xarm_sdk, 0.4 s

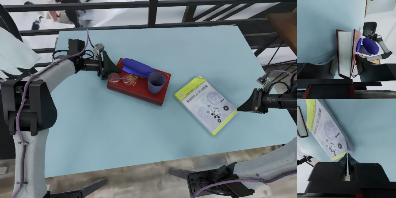R 272 -506 51, 42 39 -82, -12 -87 -48, 2. L 525 59 42, 14 -91 -38, -15 -40 91, 61. Camera 100 -13 616, 42 -11 -90, -13 -99 6
right.set_servo_cartesian([272.2, -506.3, 51.3, -149.6, -18.7, -18.7])
right.set_gripper_position(16)
left.set_servo_cartesian([525.0, 58.6, 42.4, 112.8, -11.0, 4.4])
left.set_gripper_position(600)

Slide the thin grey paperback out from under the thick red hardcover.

right.set_servo_cartesian([278.9, -510.8, 50.1, -150.4, -20.5, -18.4])
right.set_gripper_position(0)
left.set_servo_cartesian([523.3, 57.3, 45.2, 112.1, -9.4, 4.1])
left.set_gripper_position(211)
